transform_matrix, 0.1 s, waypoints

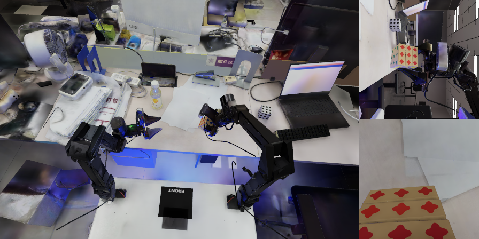R 335 -140 125, 25 45 -86, 91 -42 4, 57. L 301 101 164, 34 -94 0, 0 0 100, 87. Camera -182 0 941, 55 0 -83, 5 -100 3
right matrix: 0.339 0.908 0.247 0.335 0.790 -0.417 0.449 -0.140 0.511 0.043 -0.859 0.125; gripper: 0.057
left matrix: 0.941 0.000 0.337 0.301 0.337 -0.004 -0.941 0.101 0.001 1.000 -0.004 0.164; gripper: 0.087

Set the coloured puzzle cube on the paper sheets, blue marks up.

right matrix: 0.266 0.964 0.016 0.337 0.963 -0.267 0.032 -0.173 0.035 0.007 -0.999 0.087; gripper: 0.016
left matrix: 0.948 0.022 0.318 0.297 0.319 -0.005 -0.948 0.100 -0.019 1.000 -0.012 0.160; gripper: 0.088
